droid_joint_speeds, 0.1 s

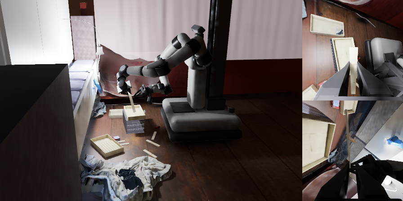R joints -44 27 -105 -107 -114 88 -78, 409 -40 276, 90 -10 -42, 41 50 76, 15. L joints -57 9 -57 -66 17 39 -79, 452 -91 282, -42 -51 -75, -89 11 43, 18. Camera 514 1790 913, -11 -93 -34, -99 12 0

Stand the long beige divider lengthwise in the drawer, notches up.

[-0.01, 0.07, 0.06, -0.07, 0.16, -0.02, 0.21, 0.81, 0.00, 0.00, 0.00, 0.00, 0.00, 0.00, 0.00, 0.89]
